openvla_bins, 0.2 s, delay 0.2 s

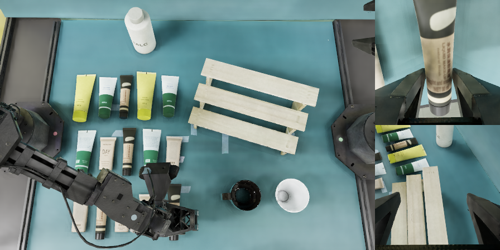R 268 -149 423, -78 -19 60, 41 -88 24, 62. L -34 240 703, 24 34 91, 97 -7 -23, 24. Camera 778, -3 -27 -96

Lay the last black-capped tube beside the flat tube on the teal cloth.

128 128 128 128 128 128 255 128 128 128 127 128 128 48
